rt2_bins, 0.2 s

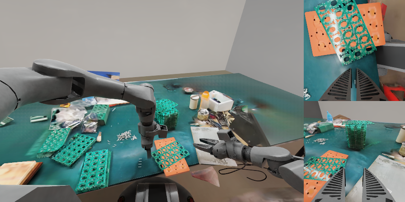R 256 -244 87, 70 49 -53, 57 -82 0, 52. L 203 44 45, 0 -2 -100, -100 -7 0, 12. Base. Camera -237 27 654, 86 0 -50, 0 -100 0

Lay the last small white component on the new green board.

0 128 128 128 128 128 128 140 132 160 124 131 128 128 229 128 128 128
